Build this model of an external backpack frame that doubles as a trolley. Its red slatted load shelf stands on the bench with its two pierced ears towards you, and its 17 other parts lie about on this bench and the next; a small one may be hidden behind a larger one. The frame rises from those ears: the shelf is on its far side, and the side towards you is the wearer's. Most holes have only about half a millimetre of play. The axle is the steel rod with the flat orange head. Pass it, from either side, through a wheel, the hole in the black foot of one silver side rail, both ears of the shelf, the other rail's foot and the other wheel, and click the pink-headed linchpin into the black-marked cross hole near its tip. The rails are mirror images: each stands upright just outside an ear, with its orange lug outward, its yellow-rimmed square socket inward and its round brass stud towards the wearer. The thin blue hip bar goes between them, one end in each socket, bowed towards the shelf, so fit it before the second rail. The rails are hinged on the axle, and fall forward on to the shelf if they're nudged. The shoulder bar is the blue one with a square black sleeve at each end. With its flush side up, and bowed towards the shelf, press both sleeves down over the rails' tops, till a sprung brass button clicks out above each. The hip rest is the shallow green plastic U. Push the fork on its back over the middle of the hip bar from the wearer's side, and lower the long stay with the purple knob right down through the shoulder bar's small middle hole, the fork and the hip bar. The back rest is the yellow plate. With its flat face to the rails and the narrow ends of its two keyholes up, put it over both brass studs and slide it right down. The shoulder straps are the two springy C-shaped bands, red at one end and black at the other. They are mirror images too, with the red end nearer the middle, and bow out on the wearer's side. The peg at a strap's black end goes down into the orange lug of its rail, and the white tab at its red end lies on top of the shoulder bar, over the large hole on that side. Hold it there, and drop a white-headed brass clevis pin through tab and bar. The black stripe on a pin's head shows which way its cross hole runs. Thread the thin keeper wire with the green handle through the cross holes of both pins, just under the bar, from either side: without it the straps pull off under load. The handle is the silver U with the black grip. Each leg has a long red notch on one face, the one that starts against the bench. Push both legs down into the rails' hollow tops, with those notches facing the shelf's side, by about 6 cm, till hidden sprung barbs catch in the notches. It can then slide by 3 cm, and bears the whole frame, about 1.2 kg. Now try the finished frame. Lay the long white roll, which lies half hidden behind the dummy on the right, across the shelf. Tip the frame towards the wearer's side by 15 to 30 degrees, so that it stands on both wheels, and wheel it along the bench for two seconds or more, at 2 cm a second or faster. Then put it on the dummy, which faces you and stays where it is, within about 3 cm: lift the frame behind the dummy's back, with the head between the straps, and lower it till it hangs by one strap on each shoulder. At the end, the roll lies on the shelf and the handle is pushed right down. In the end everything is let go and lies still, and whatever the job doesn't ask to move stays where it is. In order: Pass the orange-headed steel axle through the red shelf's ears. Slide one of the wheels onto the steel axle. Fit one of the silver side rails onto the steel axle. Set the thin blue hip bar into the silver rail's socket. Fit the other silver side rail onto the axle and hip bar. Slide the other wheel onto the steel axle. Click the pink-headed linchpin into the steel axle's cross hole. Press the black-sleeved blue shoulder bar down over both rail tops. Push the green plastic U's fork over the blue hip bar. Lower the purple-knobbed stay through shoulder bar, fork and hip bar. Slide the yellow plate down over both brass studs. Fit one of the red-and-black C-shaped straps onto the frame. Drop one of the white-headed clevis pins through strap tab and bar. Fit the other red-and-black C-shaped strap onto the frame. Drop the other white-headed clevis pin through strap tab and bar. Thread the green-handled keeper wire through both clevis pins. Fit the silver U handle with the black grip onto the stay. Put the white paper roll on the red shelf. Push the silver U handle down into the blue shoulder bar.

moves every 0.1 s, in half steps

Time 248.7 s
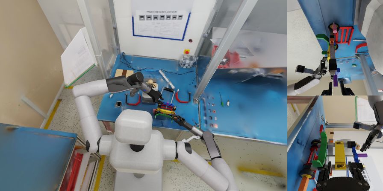C558 R553761369420500561500400500047e604728257 L532735384570570485523498597022e412692371

L503488499
L503488499
L503488499
L503488499
L503490499
L501492498
L501496498
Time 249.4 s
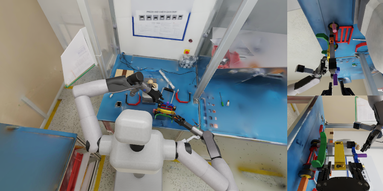C558 R553761369420500560500400500047e604728257 L532734384570570485523497597022e412692370

L501496498
L501496498
L501496498
L501496498
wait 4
L486504501501498503500
L472508505502496505500
L444518511503494511500
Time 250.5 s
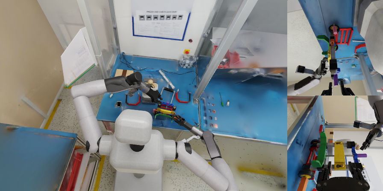C558 R553761369420500560500400500047e604728257 L528734385569571487522497598022e409691369

L423528513505494516500
L416554521506490519500
L419576529508488523500
L415588531507488524500
L412586532507490524500
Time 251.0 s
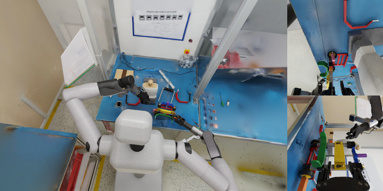C558 R553761369420500560500400500047e604728257 L510748390557582496515494599022e400691364

L415590540506490523500
L418592542503492524500
L420592543501492523500
L416590546499492522500
L424580536498494520500
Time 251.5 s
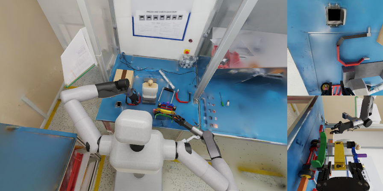C558 R553761369420500560500400500047e604728257 L489770402539592504509492599022e397693363

L429574530499496518500
L451554519498498512500
L467536511497498510500
L484518505
L496508500
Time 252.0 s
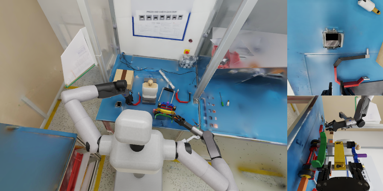C558 R553761369420500560500400500047e604728257 L478781407529596504508493599022e397695363

L501504498
L501504498
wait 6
L502512501
L504522502
L506530501
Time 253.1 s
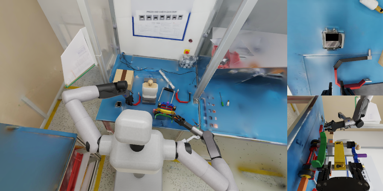C558 R553761369420500560500400500047e604728257 L478785407528596504508494599022e398696364

L509534500500498500500
L509532500
L508526498
L507520499e511496506
L507516499e511494506
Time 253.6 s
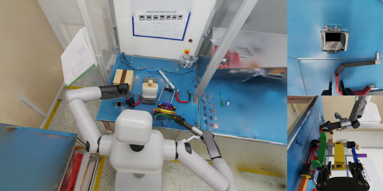C558 R553761369420500560500400500047e604728257 L480791407529596504507494600022e400699366

L501506503
hold
L500498500501500498478
L500498500501500498478
L500500500498500499488
